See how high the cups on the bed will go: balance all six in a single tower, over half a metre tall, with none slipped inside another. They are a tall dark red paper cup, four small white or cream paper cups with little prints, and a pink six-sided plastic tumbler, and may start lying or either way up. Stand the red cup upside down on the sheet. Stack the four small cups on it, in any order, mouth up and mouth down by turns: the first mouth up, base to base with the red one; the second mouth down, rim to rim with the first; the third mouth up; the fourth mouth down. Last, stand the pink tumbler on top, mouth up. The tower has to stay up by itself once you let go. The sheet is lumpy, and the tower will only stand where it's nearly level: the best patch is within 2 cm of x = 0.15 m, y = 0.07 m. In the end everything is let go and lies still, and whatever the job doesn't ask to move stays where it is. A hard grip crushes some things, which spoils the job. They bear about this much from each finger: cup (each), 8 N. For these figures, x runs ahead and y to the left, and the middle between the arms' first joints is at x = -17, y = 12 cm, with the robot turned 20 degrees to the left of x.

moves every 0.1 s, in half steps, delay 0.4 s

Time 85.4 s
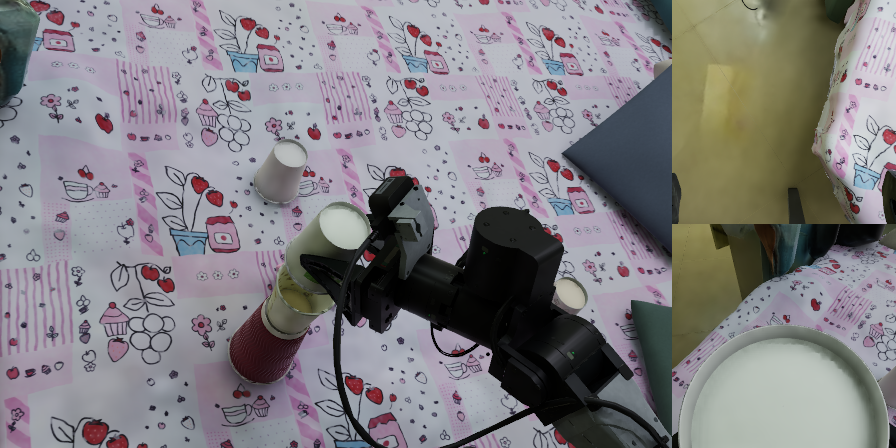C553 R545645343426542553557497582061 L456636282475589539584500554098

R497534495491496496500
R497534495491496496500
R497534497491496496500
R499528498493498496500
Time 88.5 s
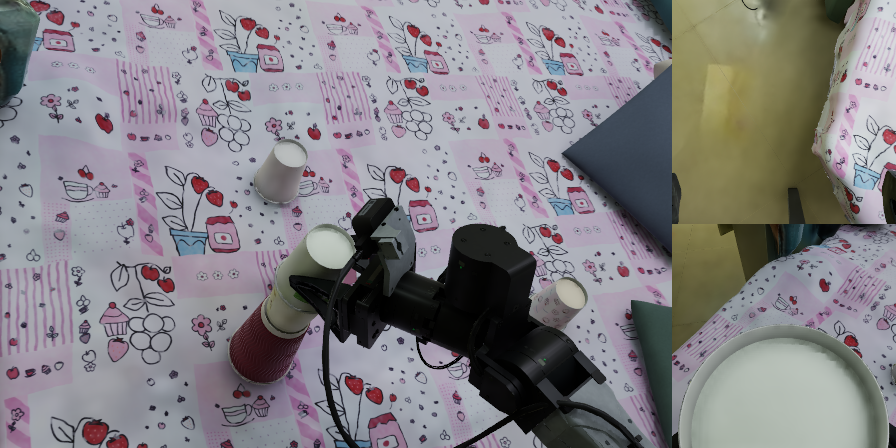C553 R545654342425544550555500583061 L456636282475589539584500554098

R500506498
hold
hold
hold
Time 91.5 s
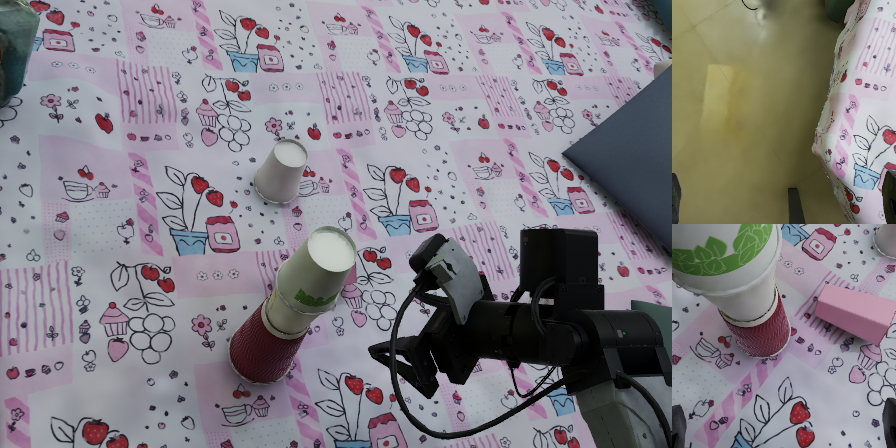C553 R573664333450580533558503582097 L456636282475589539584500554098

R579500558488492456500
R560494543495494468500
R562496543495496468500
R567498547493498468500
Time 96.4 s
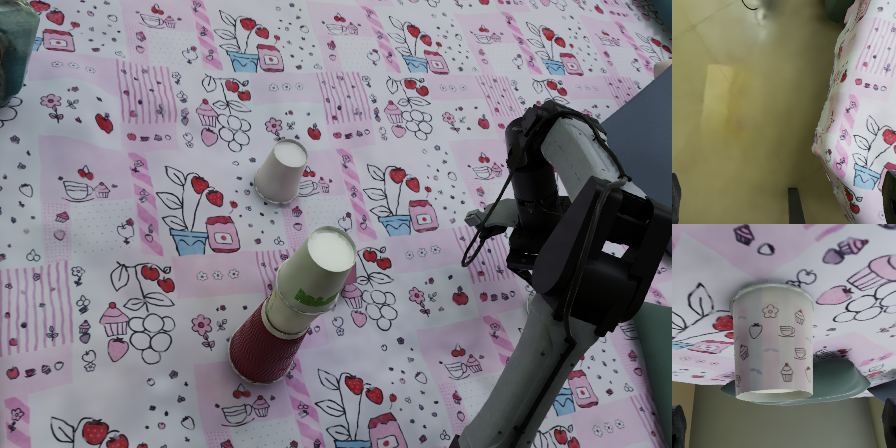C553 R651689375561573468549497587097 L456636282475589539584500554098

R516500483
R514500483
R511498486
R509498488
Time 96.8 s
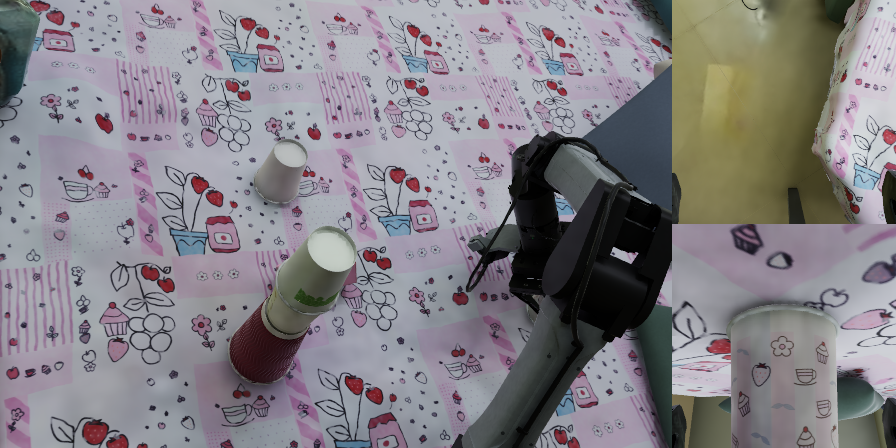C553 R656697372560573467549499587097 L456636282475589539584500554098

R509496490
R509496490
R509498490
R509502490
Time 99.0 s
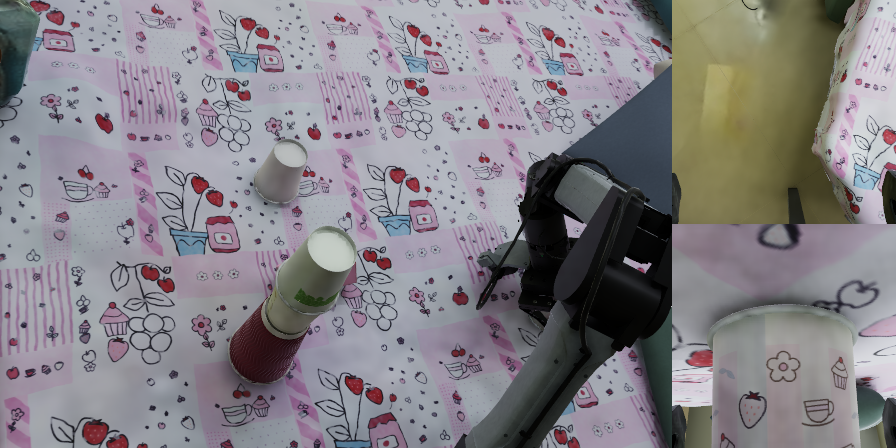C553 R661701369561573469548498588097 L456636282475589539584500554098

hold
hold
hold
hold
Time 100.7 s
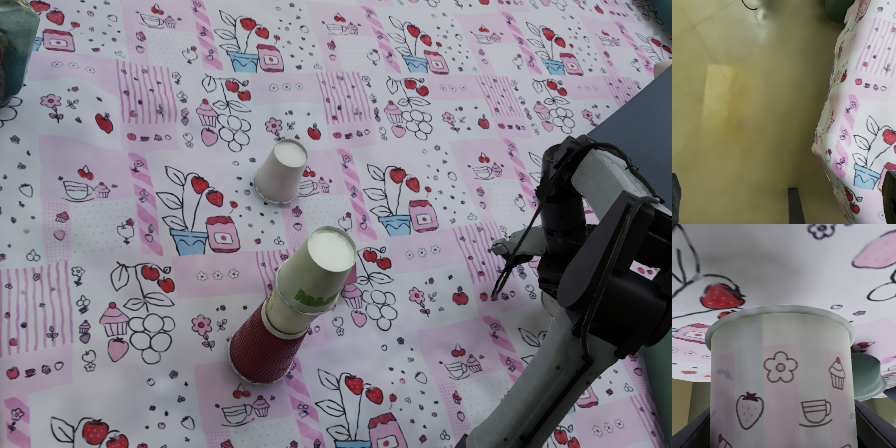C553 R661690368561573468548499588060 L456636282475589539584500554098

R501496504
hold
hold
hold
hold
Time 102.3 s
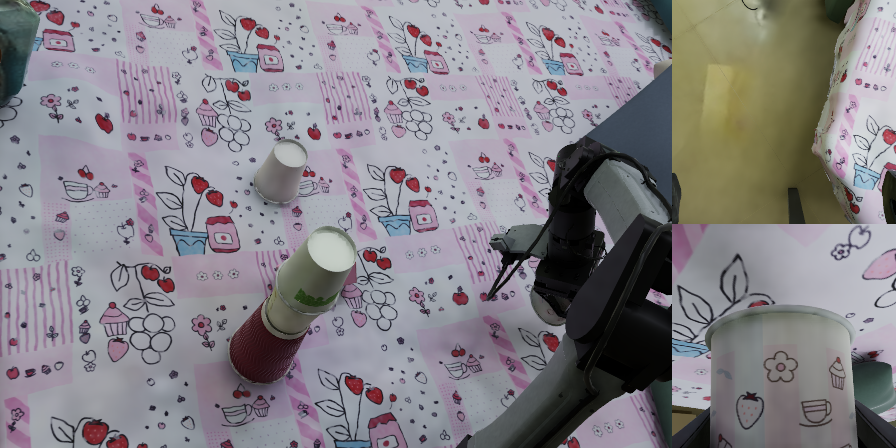C553 R652687363549585480550490586060 L456636282475589539584500554098

R400546478533504553500
R403546483532504555500
R407546484530504554500
R416542490530506556500
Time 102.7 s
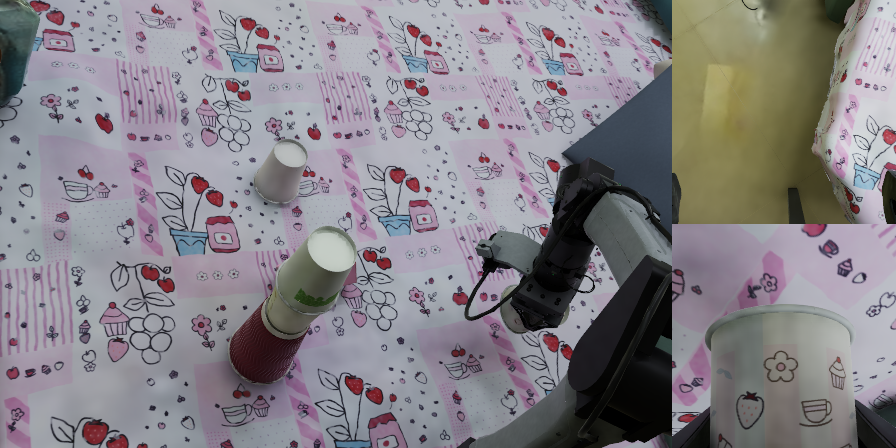C553 R639690358532595496554485583060 L456636282475589539584500554098

R419540495530506556500
R426536501530506556500
R430532502530506556500
R433526505529506558500
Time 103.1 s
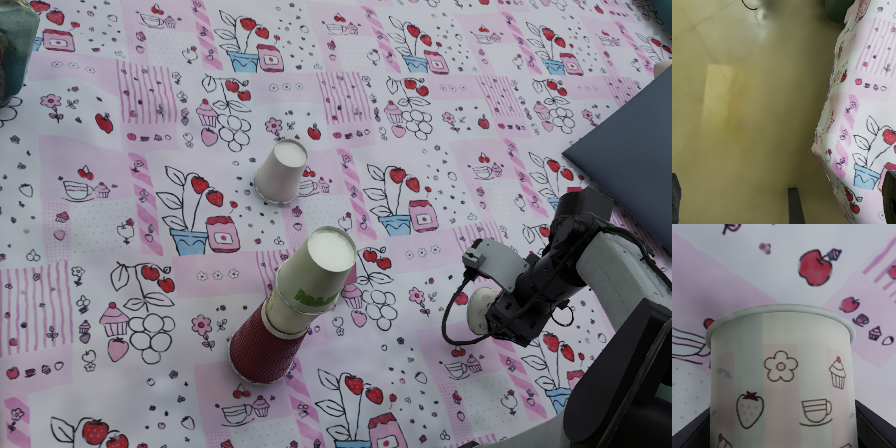C553 R628695356512598514558482579060 L456636282475589539584500554098

R435522505531506559500
R435514505531506559500
R436508503531504561500
R438502502531502561500
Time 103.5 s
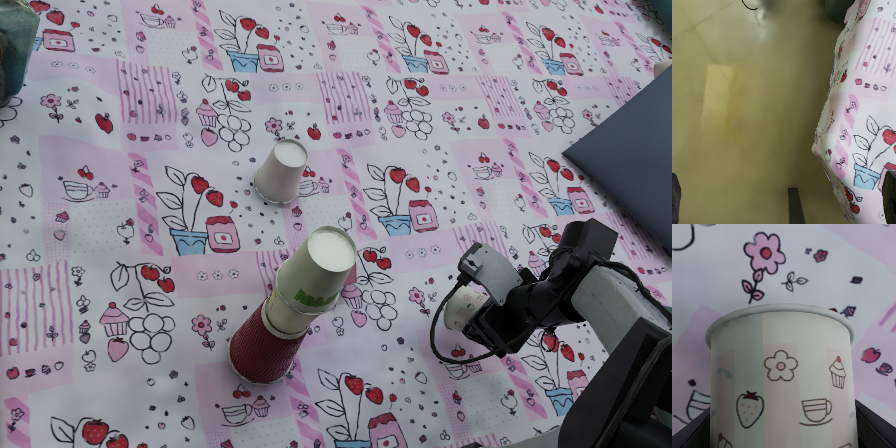C553 R621699357492595531565481574060 L456636282475589539584500554098

R440498500531502561500
R441500496528500562500
R442500492526500564500
R445510489523498559500
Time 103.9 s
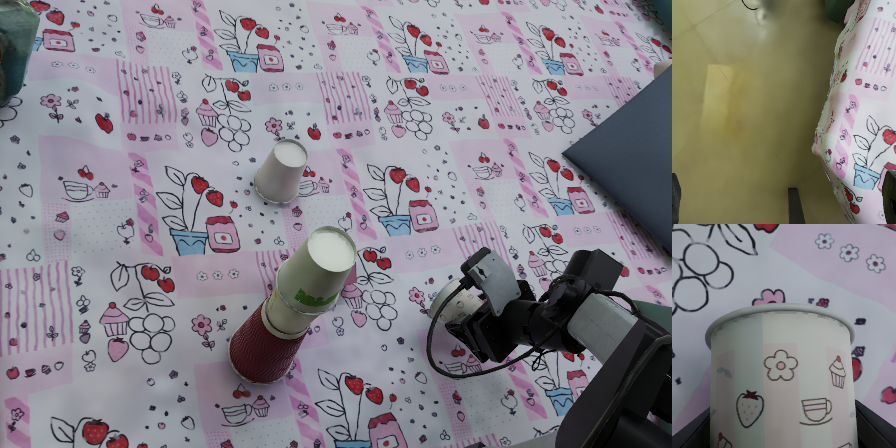C553 R617701360474584548571483568060 L456636282475589539584500554098

R446516485520498556500
R453524483512496546500
R458526480506496536500
R465522481502496527500
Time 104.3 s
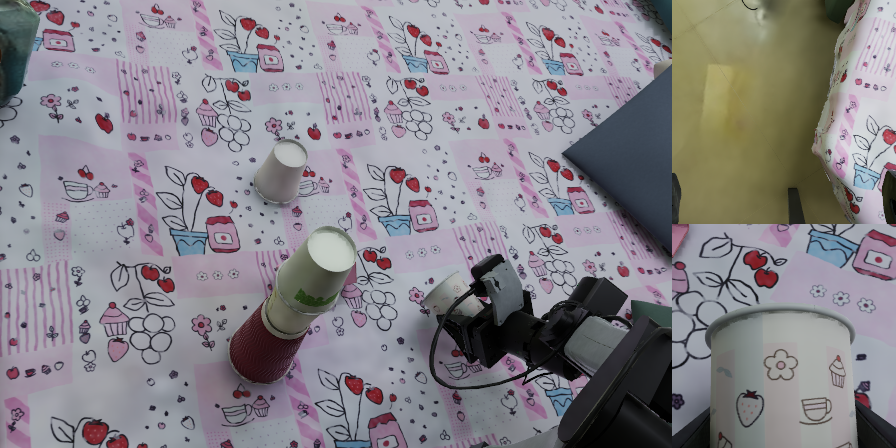C553 R613701362459567562576487564060 L456636282475589539584500554098

R470522480500498525500
R473518483499498520500
R474520481497498520500
R474520481498498518500
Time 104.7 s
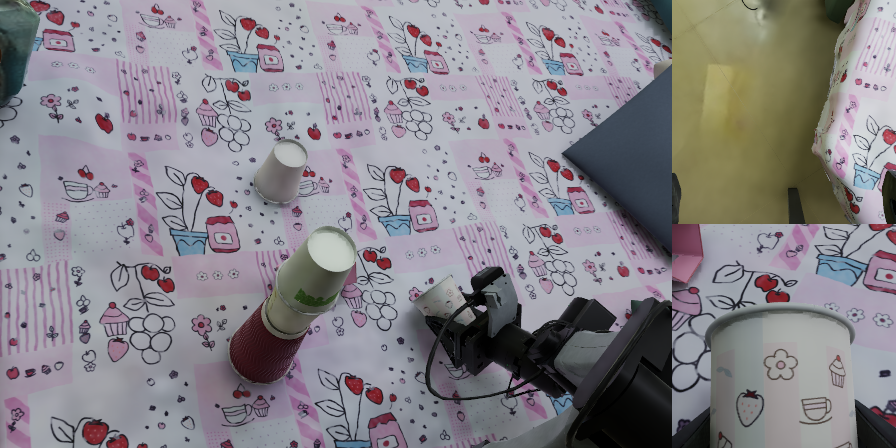C553 R610704362451556566577492564060 L456636282475589539584500554098

R474522481498498518500
R474516481498498518500
R474512481498498518500
R476508482498498516500
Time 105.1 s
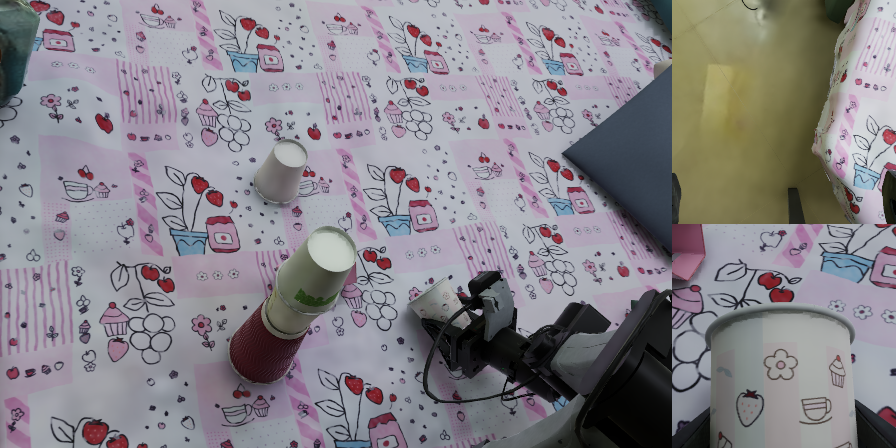C553 R610706362449554567577493564060 L456636282475589539584500554098

R476508482498498516500
R476508482498498516500
R476508482498498516500
R479504485499500514500
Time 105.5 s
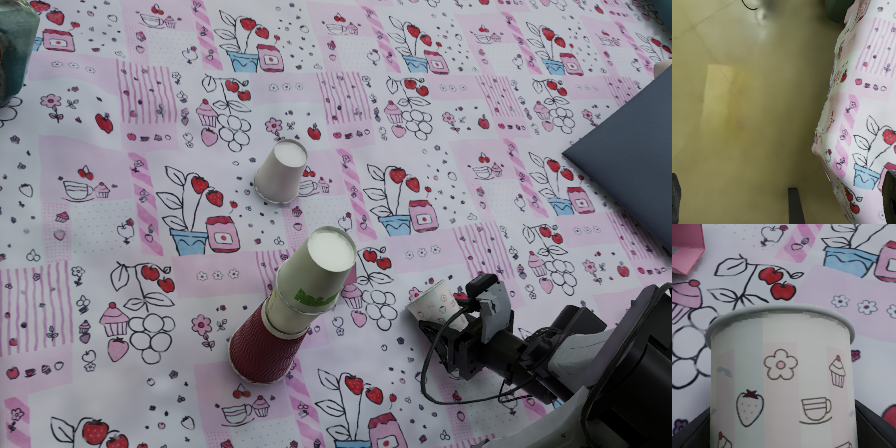C553 R610708362449554567577494564060 L456636282475589539584500554098

R487500493500500508500
R495500497
hold
hold
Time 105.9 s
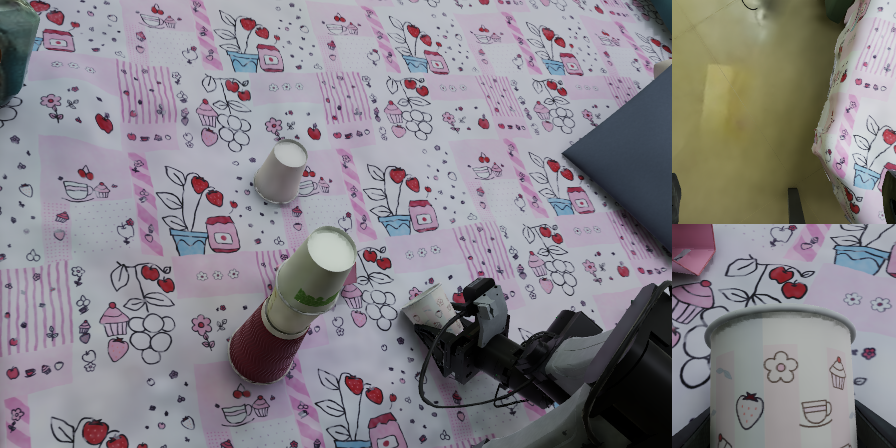C553 R608709360446552566577497564060 L456636282475589539584500554098

hold
hold
R500500500498500500529
R500500500498500500529
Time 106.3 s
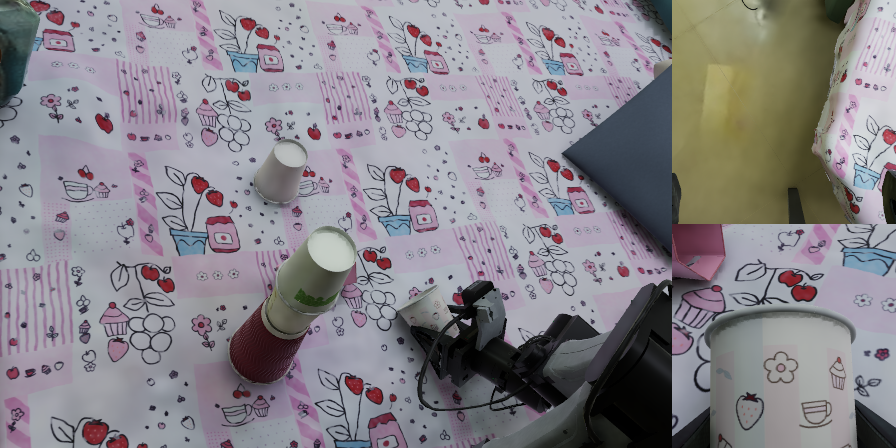C553 R606709360445551566577500564060 L456636282475589539584500554098

R500500500498500500515
hold
hold
hold
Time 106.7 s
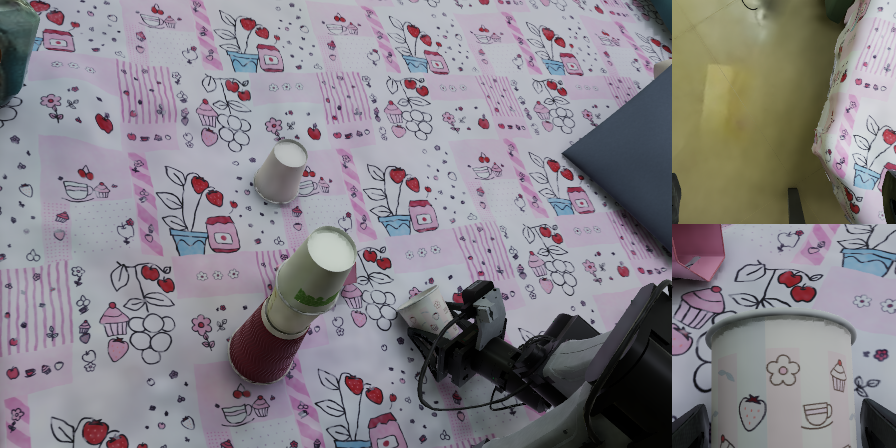C553 R606709360445551566577500564081 L456636282475589539584500554098

R501492506499498494500
R501484513499496487500
R504482519498496481500
R507480524495496476500
R509486525490498473500
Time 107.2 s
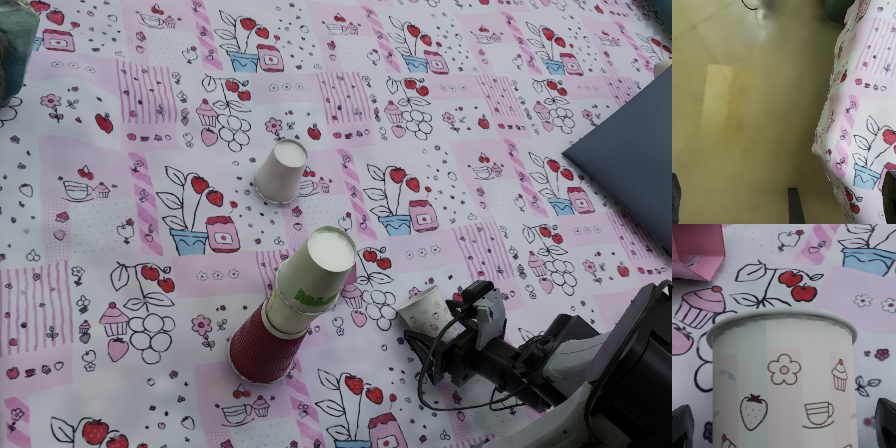C553 R606709359445551566577501564089 L456636282475589539584500554098

R509488523484498472500
R511492523479498468500
R513494524478500464500
R515498522474502461500
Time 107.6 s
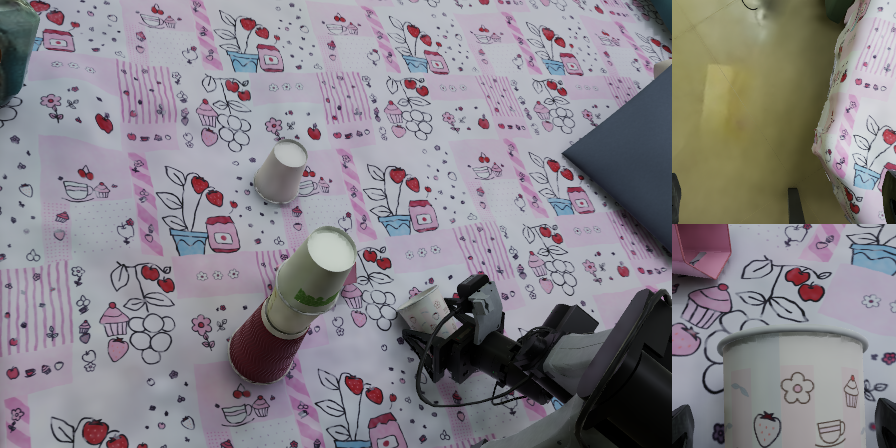C553 R605708360446557562575500566089 L456636282475589539584500554098

R516500520470504460500
R520500519467504457500
R522500520468506455500
R524502520469506456500
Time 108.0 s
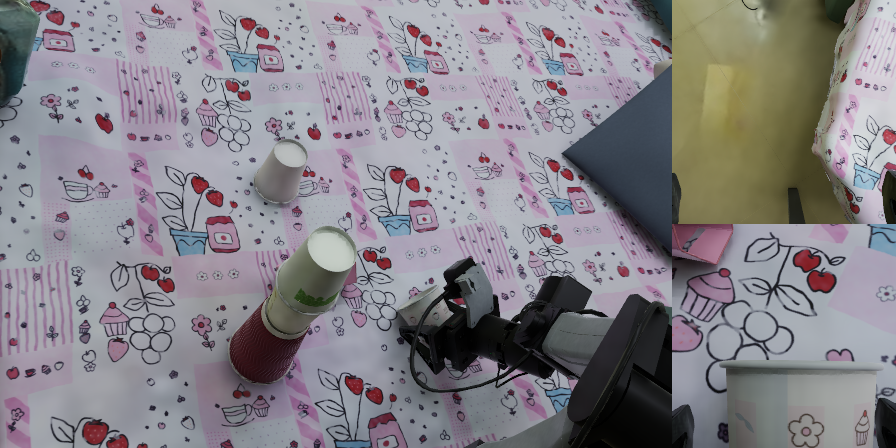C553 R604708360452571551573501568089 L456636282475589539584500554098

R525506516467506457500
R526510512465506457500
R526508512465506457500
R526506510469508458500
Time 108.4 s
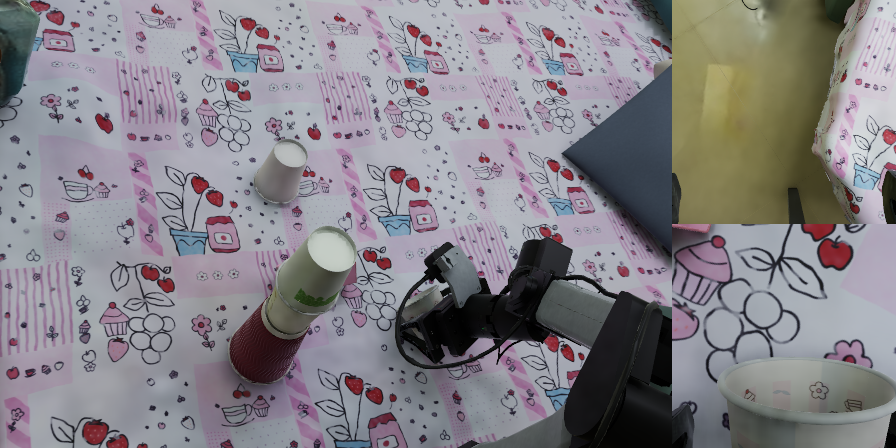C553 R603708360465587534573502569089 L456636282475589539584500554098

R526504510471508458500
R525502508474506461500
R524500510478504464500
R522498509483504467500
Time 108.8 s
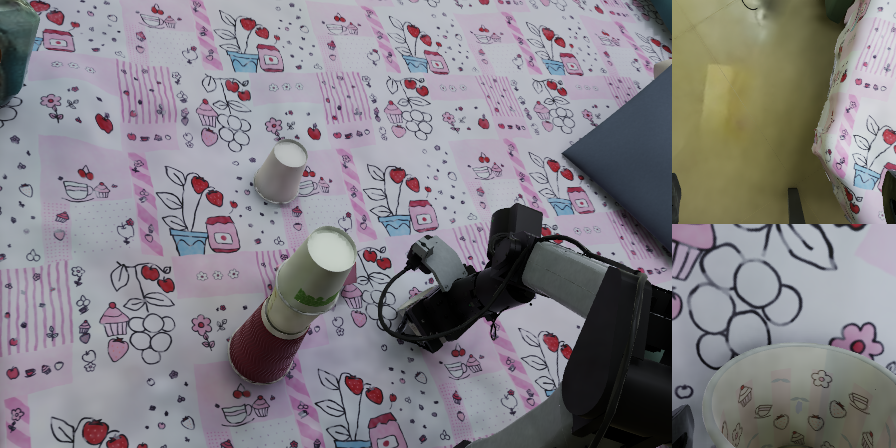C553 R604710359482597513573505568089 L456636282475589539584500554098

R520496509486504472500
R519494507490502475500
R517494506491502479500
R514494510495500485500
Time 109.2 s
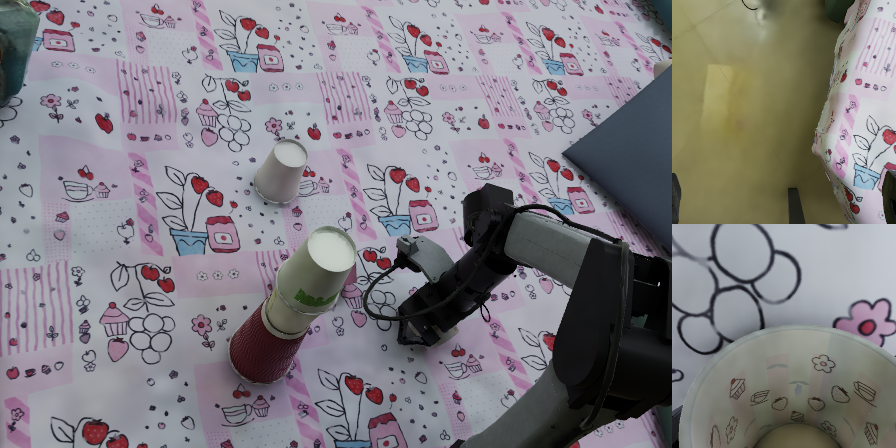C553 R606711358497600496576505565089 L456636282475589539584500554098

R511496513501500488500
R507496514502498490500
R505496515502498492500
R503496515501496494500
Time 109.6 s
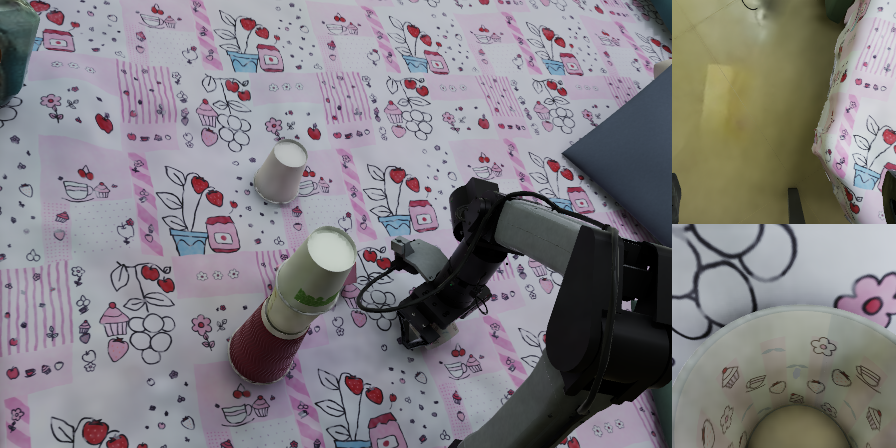C553 R607711356506599487578504563089 L456636282475589539584500554098

R503496515501496494500
R504496511
R503498505
hold
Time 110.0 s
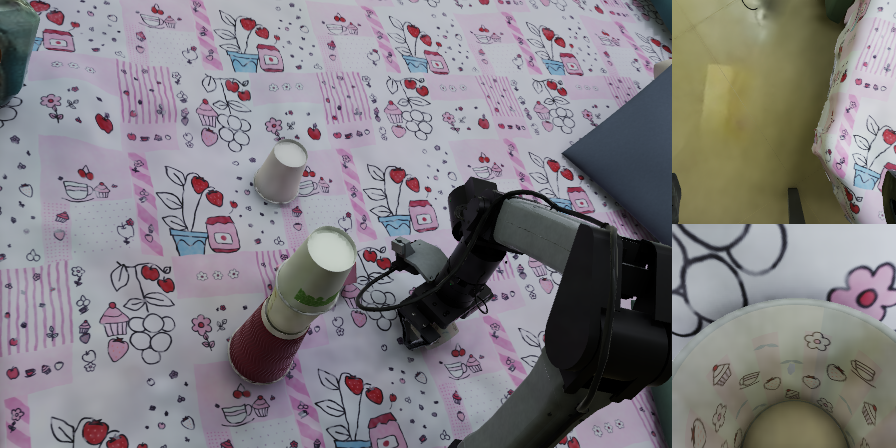C553 R608711356508599486578502562089 L456636282475589539584500554098

hold
hold
hold
R498500501502500500471
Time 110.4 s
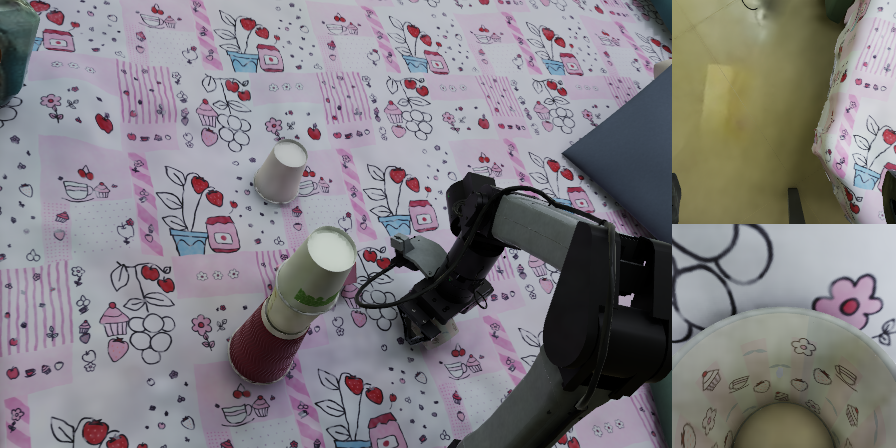C553 R609711358510599487578500563089 L456636282475589539584500554098

R500500500500500500471
R500500500500500500486
hold
hold
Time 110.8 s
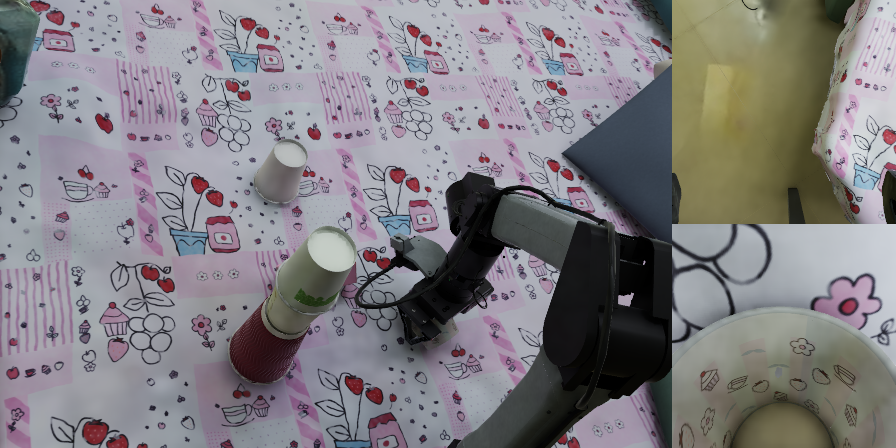C553 R609711358511599487577500563082 L456636282475589539584500554098

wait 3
R500484500
R500468500
R501448504
R500432510506500501500
R501432515510500500500
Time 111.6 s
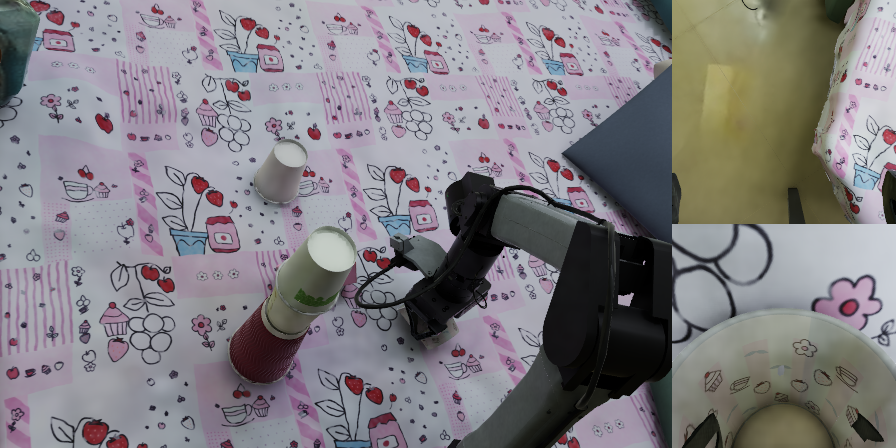C553 R608710357511598486577501563062 L456636282475589539584500554098

R501442515512500501500
R500462508510500500500
R499476506508500500500
R501482504506500501500
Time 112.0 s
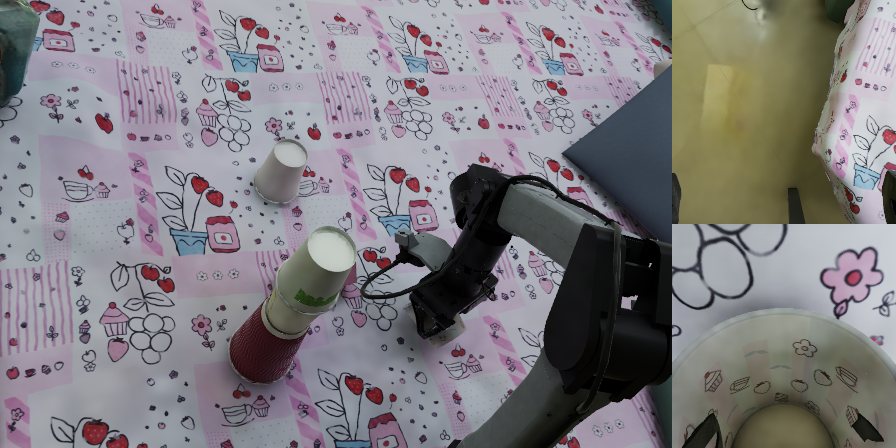C553 R608704356510598483577503563062 L456636282475589539584500554098

R501484504
R501484506506500501500
R499486506506500501500
R499488504
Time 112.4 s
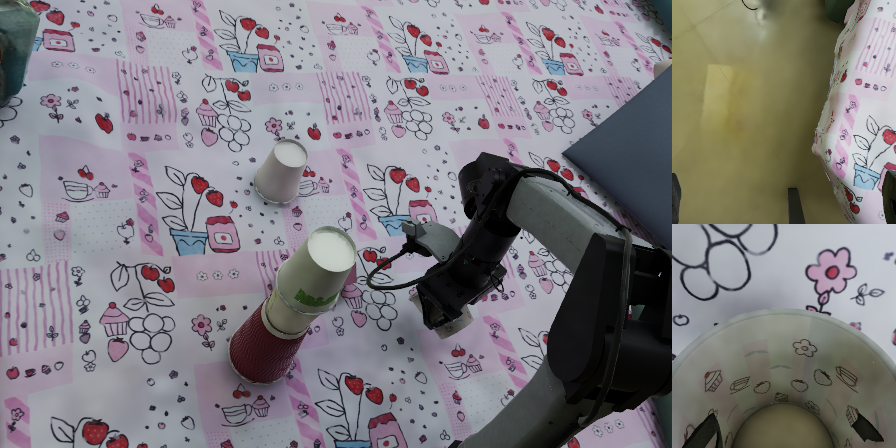C553 R608700357510598485577502563062 L456636282475589539584500554098

R500490502
R500496500
hold
hold
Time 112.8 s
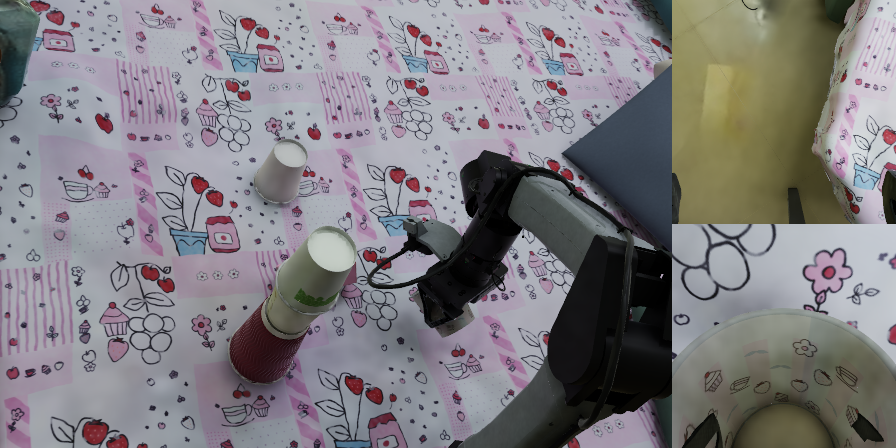C553 R608699358511599486577500563062 L456636282475589539584500554098

hold
R488486505505500505500
R479472511510498509500
R463452518519498517500
R448438520524496522500
R432424519528494529500
R422414518531492534500
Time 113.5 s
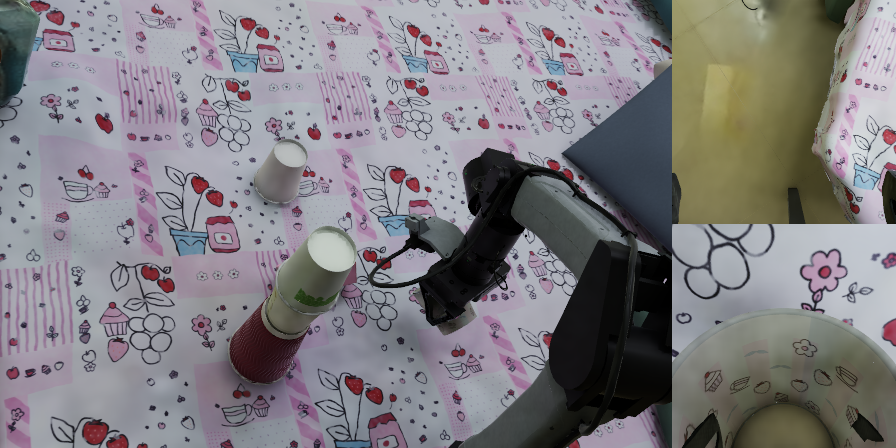C553 R608697358510599488577500563062 L456636282475589539584500554098

R417404513532490538500
R414400508531488540500
R412400499531486540500
R411398493530486540500
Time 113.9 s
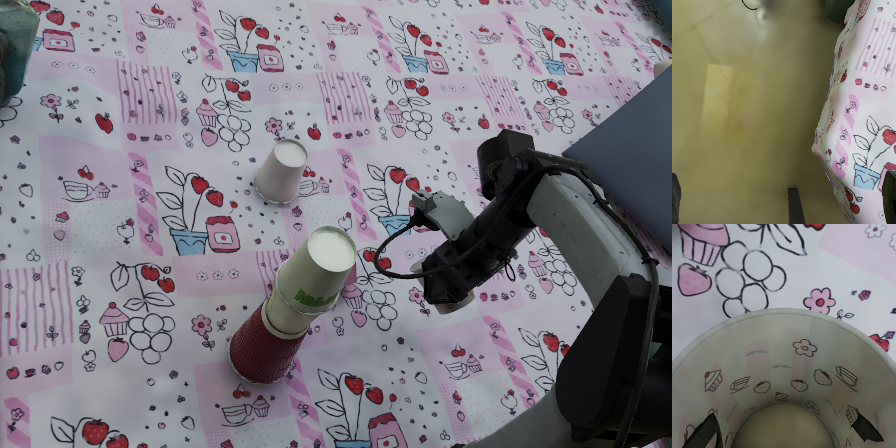C553 R602686361501600502576498565062 L456636282475589539584500554098

R411398485528484539500
R412398481528482539500
R414400473528480539500
R415402469526480539500
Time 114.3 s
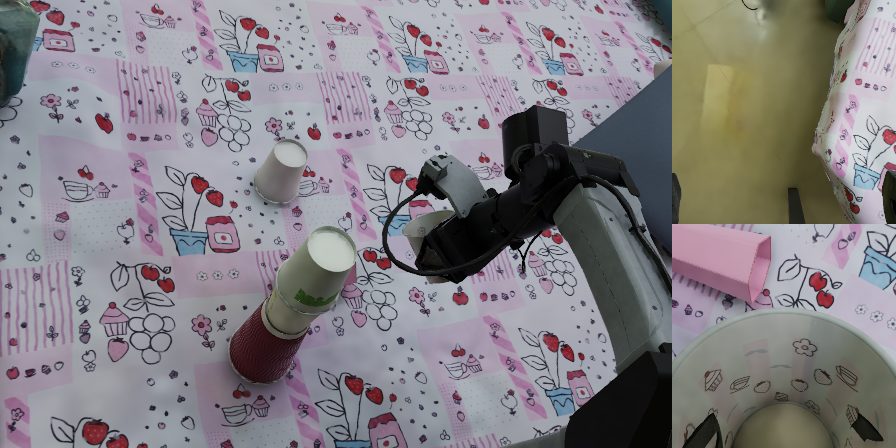C553 R590669362482596522571497570062 L456636282475589539584500554098

R417404468526478539500
R417408468524478539500
R415416469524476539500
R415424469521474540500
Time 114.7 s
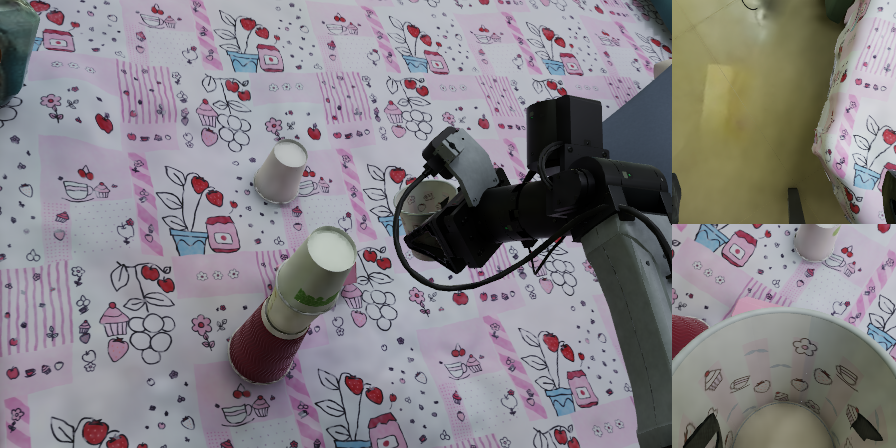C553 R578652359464586536564495577062 L456636282475589539584500554098

R416440465517474541500
R419458462509474541500
R442490468495480530500
R448512467488480526500
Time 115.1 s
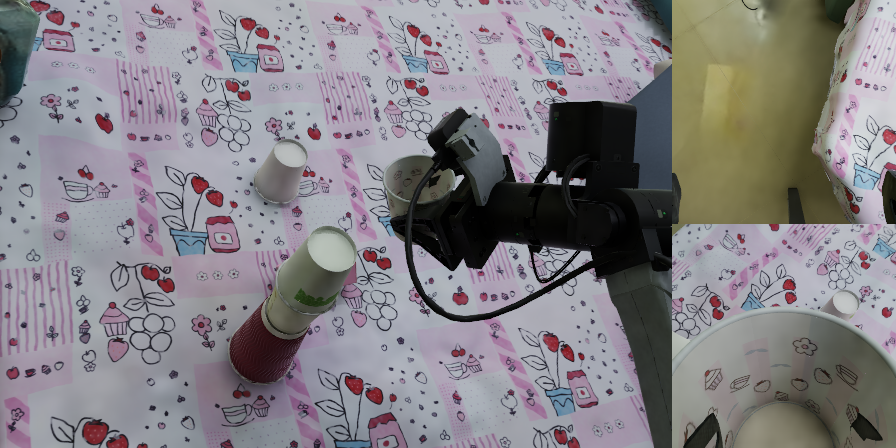C553 R565636354445570544554490583062 L456636282475589539584500554098

R449518471490480524500
R454520470491482522500
R461524472487484520500
R467530476486486517500
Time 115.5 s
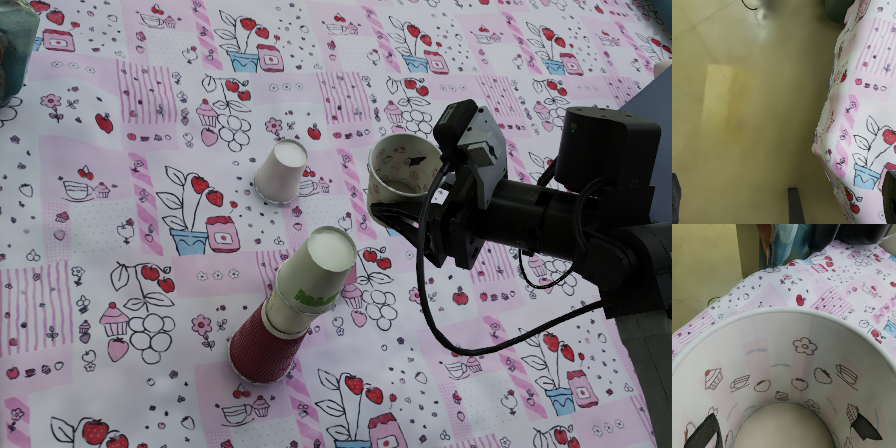C553 R555625349428553545545488588062 L456636282475589539584500554098

R470536480487486513500
R476536482487488511500
R480536487486490507500
R486538490486492505500
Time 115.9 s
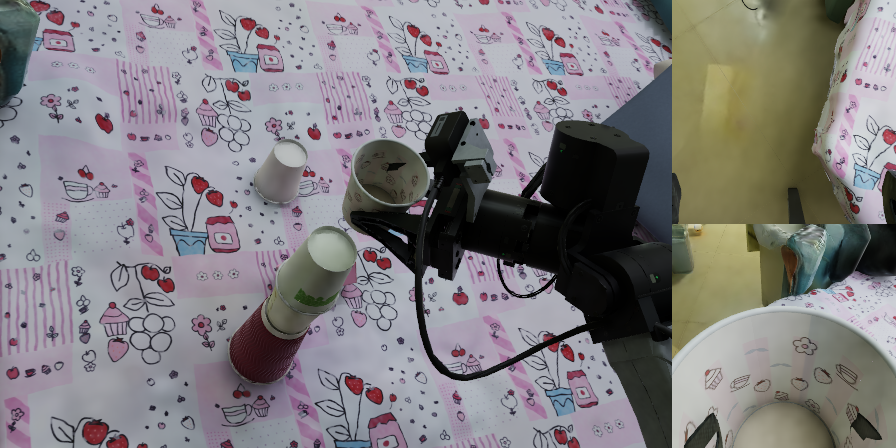C553 R549625345419543539539490592062 L456636282475589539584500554098

R487538493488494505500
R487540493489494504500
R489536495489496504500
R488530497489496502500
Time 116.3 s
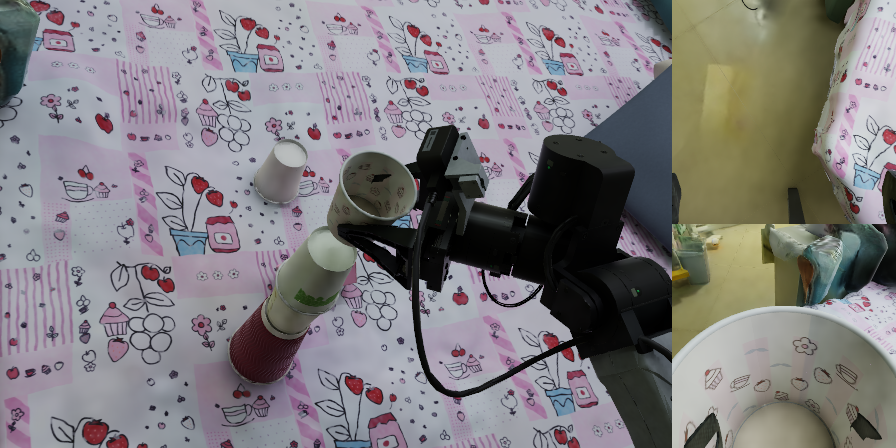C553 R546627343415539535535492593062 L456636282475589539584500554098

R490528498487496501500
R492526498490496500500
R492526500490498500500
R492526500490498500500
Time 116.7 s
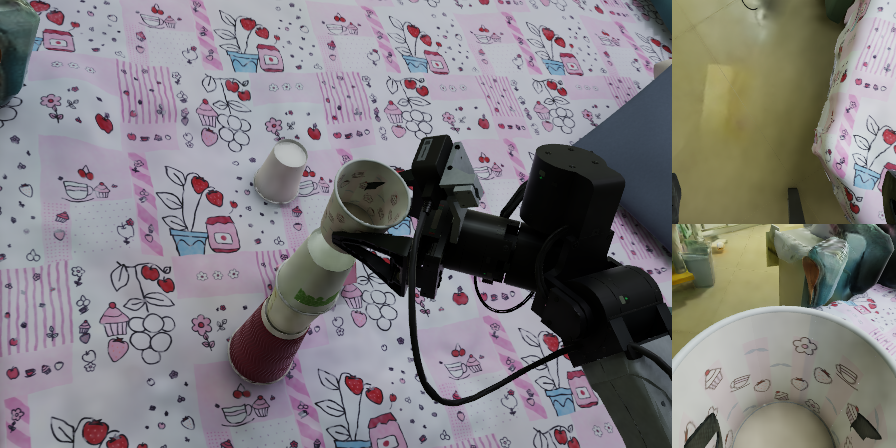C553 R546629342414537534534493594062 L456636282475589539584500554098

R494520501492498500500
R495514503494498501500
R497508503
R498504501
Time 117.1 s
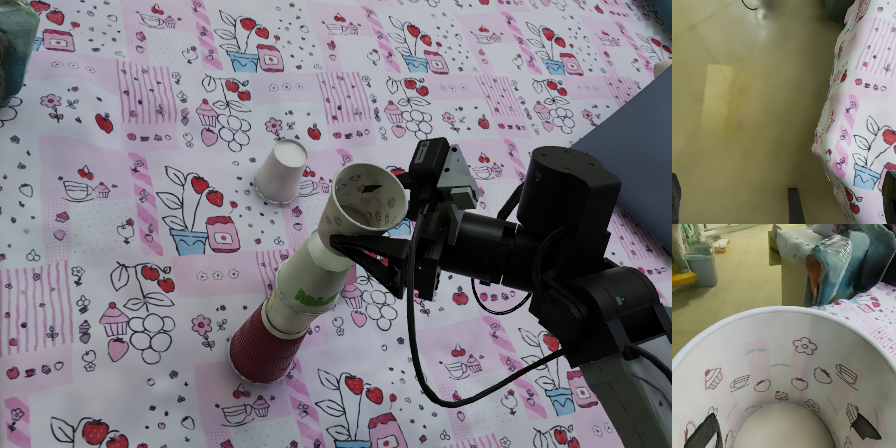C553 R545630341413538533533495594062 L456636282475589539584500554098

hold
hold
hold
R502504500
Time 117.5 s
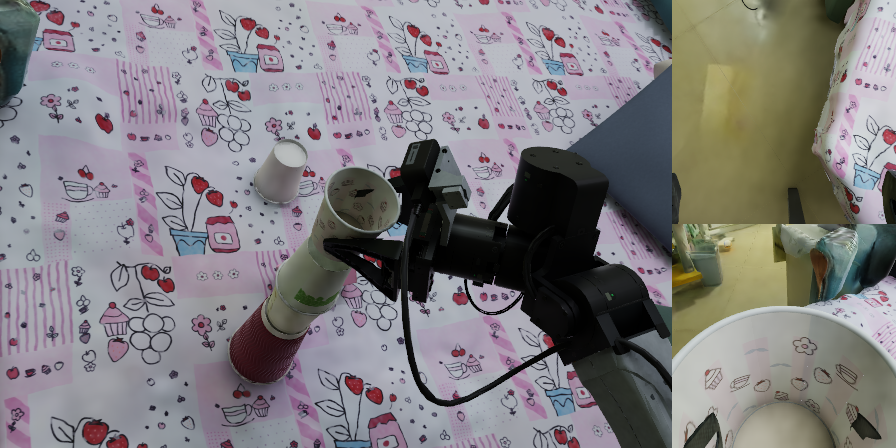C553 R544632342413538530532498595062 L456636282475589539584500554098

R502508499
R502510499
R502508499
R503506497
R503506497
R503504497
R502502499
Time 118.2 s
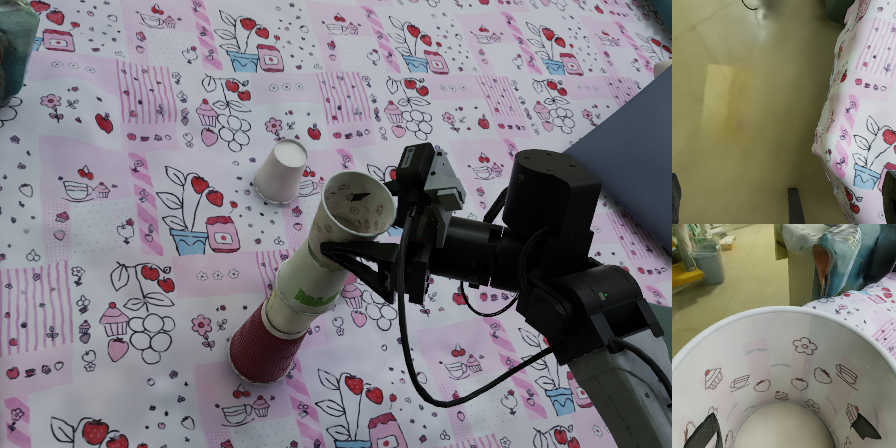C553 R544634342413539530532499595062 L456636282475589539584500554098

R502500499
R502500499
R504502499
R504502499
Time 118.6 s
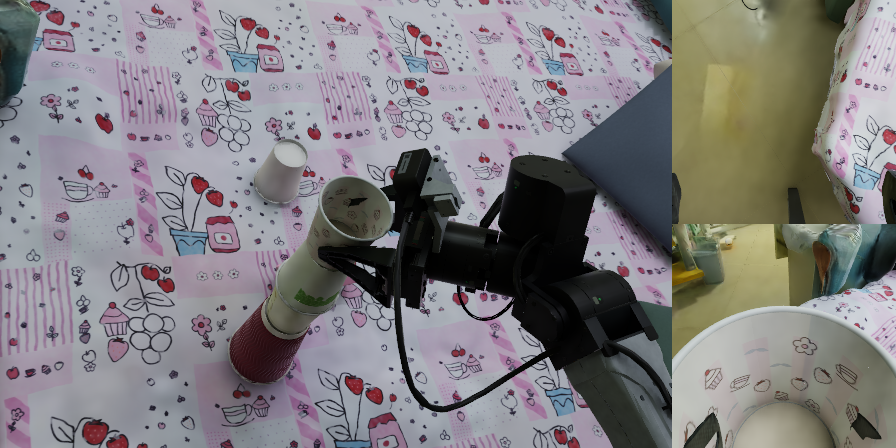C553 R544636341413539530532499595062 L456636282475589539584500554098

R504504499
R502506499
R502506499
R504506501
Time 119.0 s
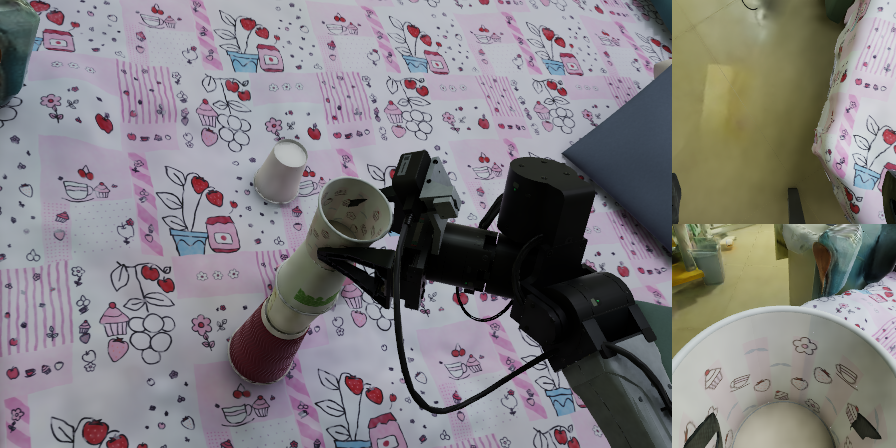C553 R544636341413538530532498595062 L456636282475589539584500554098

R504506501
R504504501
R504504501
R502504500
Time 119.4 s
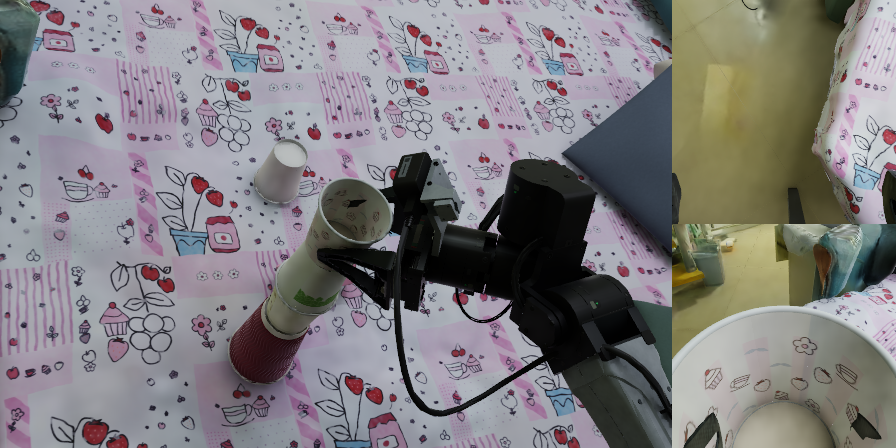C553 R544636341412538530531498595062 L456636282475589539584500554098

R502504500
R502504500
R502504500
R502504500
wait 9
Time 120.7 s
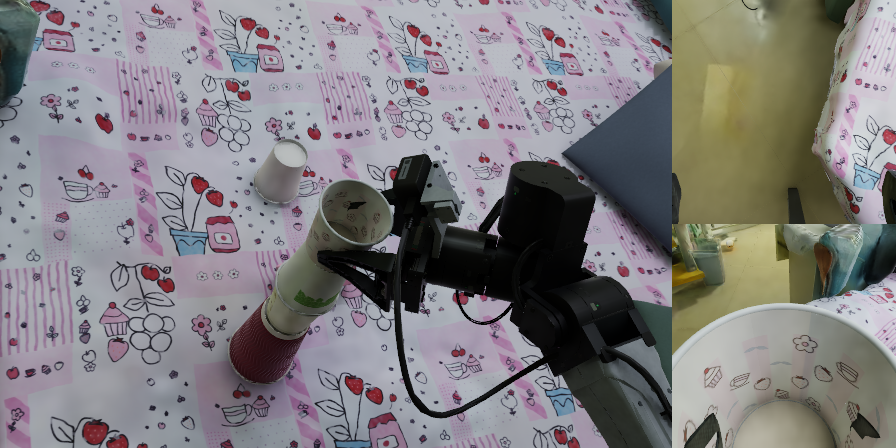C553 R544637341412538530531498595062 L456636282475589539584500554098

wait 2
R498494500
R498494500
R498494500
R498494500501500502536
R498494500501500502536
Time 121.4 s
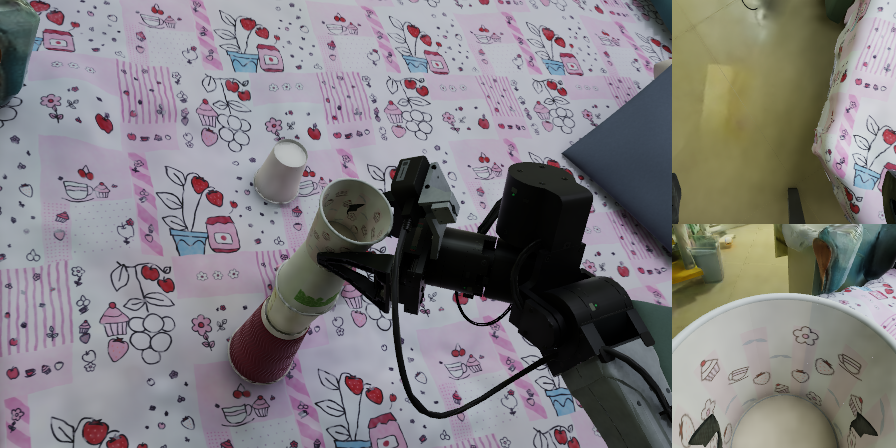C553 R545638341413539530532498595061 L456636282475589539584500554098

R498494500501500502518
R500496500
hold
hold
R508496500
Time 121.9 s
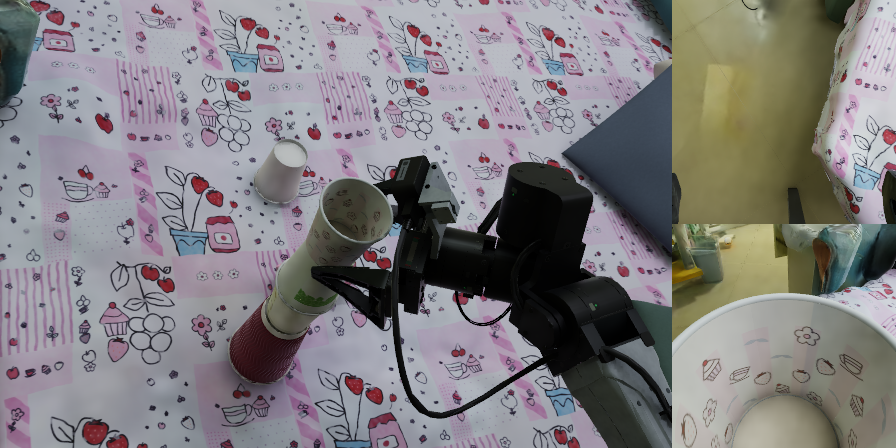C553 R545637341413539530532498595096 L456636282475589539584500554098

R516494502
R523492499
R522486493
R521478489504494499500
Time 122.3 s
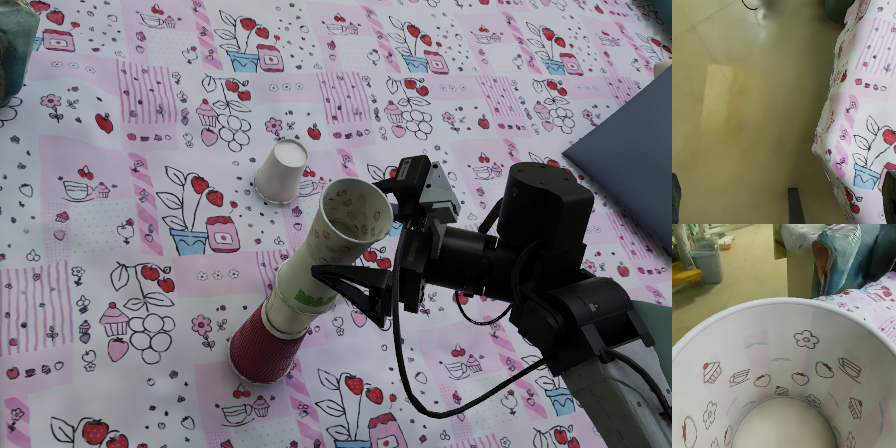C553 R545637341413538531532498595097 L456636282475589539584500554098

R519470488508494500500
R521462489512494503500
R521460489512494503500
R526460486512492503500
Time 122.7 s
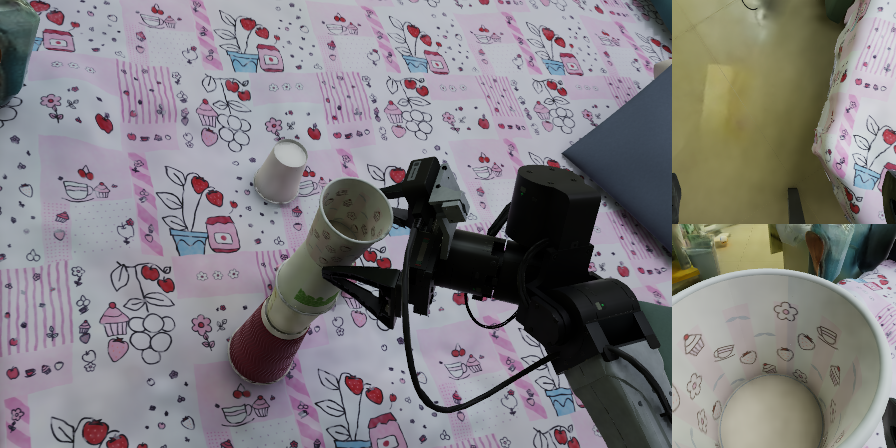C553 R548639341414540531535502594097 L456636282475589539584500554098

R528458484512492503500
R531456483514492503500
R531454483516490504500
R531456491516490504500
